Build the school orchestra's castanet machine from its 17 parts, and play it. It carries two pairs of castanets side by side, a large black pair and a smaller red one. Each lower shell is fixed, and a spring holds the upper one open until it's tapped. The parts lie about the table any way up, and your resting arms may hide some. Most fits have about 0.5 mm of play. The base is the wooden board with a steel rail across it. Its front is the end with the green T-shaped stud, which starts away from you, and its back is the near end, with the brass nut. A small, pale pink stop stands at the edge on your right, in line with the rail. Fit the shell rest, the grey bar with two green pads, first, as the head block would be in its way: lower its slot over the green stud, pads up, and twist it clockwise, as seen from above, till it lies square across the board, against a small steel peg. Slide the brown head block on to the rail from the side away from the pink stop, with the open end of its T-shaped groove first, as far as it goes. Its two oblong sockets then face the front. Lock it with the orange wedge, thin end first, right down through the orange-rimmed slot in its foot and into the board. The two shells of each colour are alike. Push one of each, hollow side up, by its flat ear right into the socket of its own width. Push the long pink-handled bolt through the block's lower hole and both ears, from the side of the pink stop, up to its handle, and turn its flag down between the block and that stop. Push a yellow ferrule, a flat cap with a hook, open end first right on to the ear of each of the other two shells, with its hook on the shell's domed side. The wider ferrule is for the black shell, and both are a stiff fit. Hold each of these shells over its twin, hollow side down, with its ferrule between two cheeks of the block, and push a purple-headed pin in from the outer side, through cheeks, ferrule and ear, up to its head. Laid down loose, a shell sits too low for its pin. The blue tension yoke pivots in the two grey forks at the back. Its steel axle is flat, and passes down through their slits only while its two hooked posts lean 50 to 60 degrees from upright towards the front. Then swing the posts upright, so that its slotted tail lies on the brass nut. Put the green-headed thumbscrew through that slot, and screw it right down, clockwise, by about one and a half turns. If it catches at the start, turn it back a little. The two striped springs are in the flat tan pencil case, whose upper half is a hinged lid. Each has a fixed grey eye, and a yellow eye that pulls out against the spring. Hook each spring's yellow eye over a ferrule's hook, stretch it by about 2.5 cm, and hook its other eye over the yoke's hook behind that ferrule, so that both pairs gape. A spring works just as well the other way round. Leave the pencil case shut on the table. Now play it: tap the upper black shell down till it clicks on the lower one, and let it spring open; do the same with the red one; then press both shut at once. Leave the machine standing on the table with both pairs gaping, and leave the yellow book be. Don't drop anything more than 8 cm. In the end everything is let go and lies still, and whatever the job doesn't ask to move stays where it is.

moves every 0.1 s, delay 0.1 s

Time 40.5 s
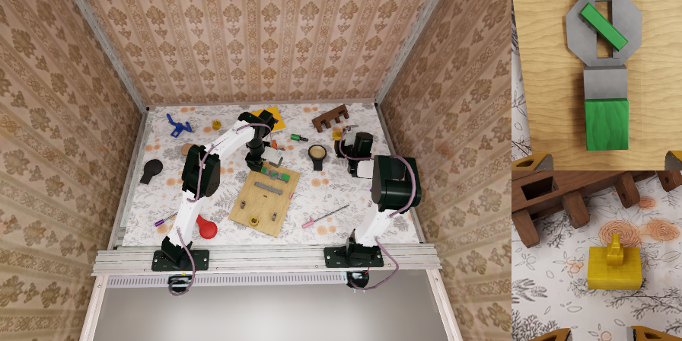C560 R585722411492551585600502508025 L501721383516598491461498408048

hold
hold
hold
R501502504
R501504508500502500500
R503508518500503500500
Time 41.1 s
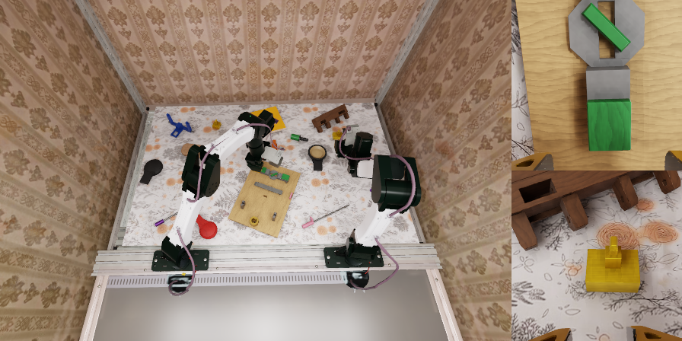C560 R585723412492551586600502508025 L501721384516598492461499408048

R505511525500505500500
R503513530501504500500
R502513527501504500500
R501510521
R501507517
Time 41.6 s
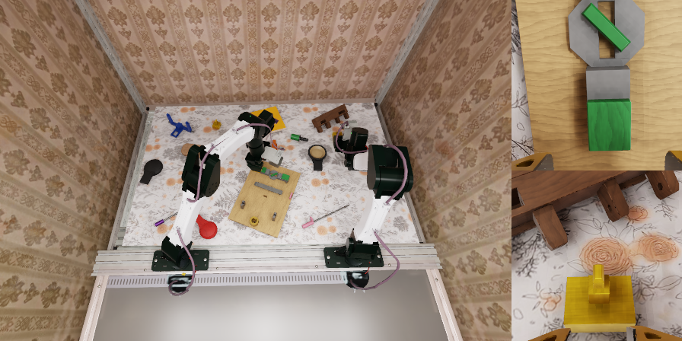C560 R587728422497551586600502503025 L501721384516598492461499408048

R500505515
R499505514
R498505509
R497505507
R497504506
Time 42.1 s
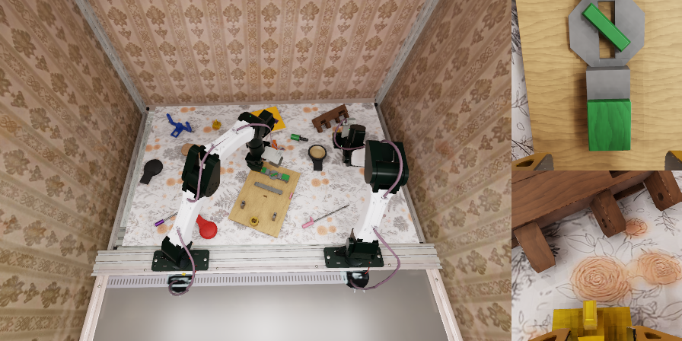C560 R588731428498551586600501501025 L501721384516598492461499408048

R497504506
R497505506
R497506506
R497506506
R497505504
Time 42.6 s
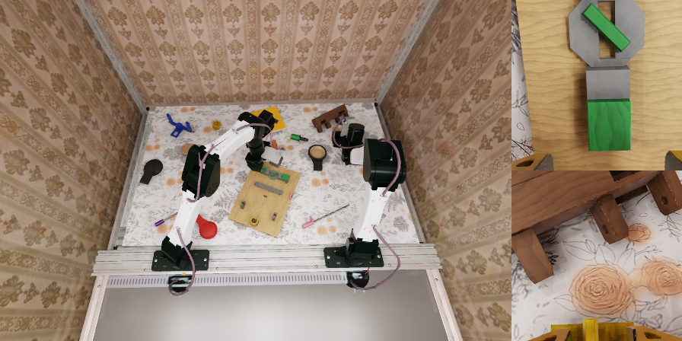C560 R587732431498550586600501501025 L501721384516598492461499408048

R497503502
R497502501
R497502501
R497502500
R498503500
R497503500
R497503500
R498503500
R498503500
R497503500
R497503500
R497503500
R497502500
R498502500
R498502499
R498502499
R498502499
R498502499
R498502499499500500475
R499502499499500500475
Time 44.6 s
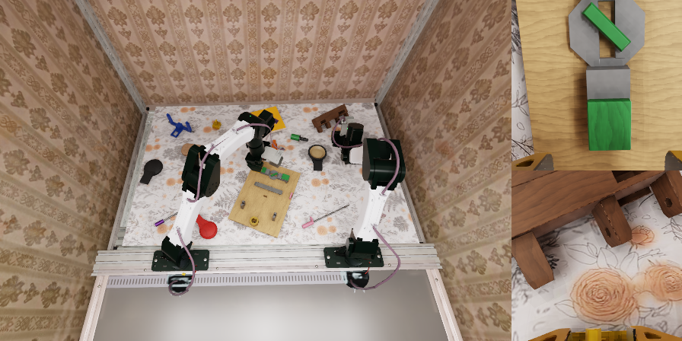C560 R587732431498550586600501501018 L501721384516598492461499408048

R499502499499500500489
R499502499499500500489
R499503499499500500489
R499502499
R499502499
R499502499
R499502499
R499503499
R499502499
R499502499
R499502499
R499502499
R499502499
R500502499
R500502499
R500502499
R501502499
R500499499
R500497499
R501490498
R500482496
R500478485499499500490
R499474475
